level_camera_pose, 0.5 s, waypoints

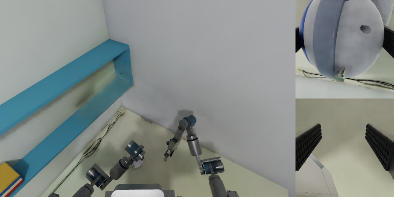R 151 1136 467, -20 96 -20, 67 29 68, 59. L -95 1155 501, -17 90 40, -58 24 -78, 88. Camera 1299, 0 73 69, 100 0 0
R538784367480596480567529568059 L476789375483590540442524422088

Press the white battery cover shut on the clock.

R538784367480596480567528569060 L476793375485589542442527423047
